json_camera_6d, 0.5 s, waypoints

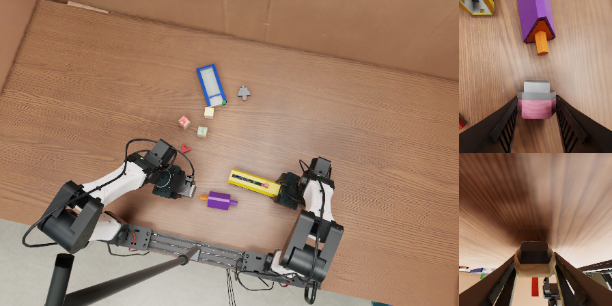R 152 121 1153, -48 6 88, -31 92 -23, 50. L -160 113 1156, 40 36 84, -31 92 -24, 50. Camera 1172, 0 -24 -97
{"right": {"position": [0.152, 0.121, 1.153], "rotation": [0.823, 0.384, 0.419, -0.312, 0.921, -0.233], "gripper": 0.050}, "left": {"position": [-0.160, 0.113, 1.156], "rotation": [0.862, 0.159, -0.481, -0.305, 0.921, -0.243], "gripper": 0.050}}

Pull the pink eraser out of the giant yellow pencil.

{"right": {"position": [0.152, 0.121, 1.153], "rotation": [0.823, 0.384, 0.419, -0.312, 0.921, -0.233], "gripper": 0.043}, "left": {"position": [-0.158, 0.109, 1.150], "rotation": [0.861, 0.160, -0.483, -0.305, 0.922, -0.238], "gripper": 0.085}}
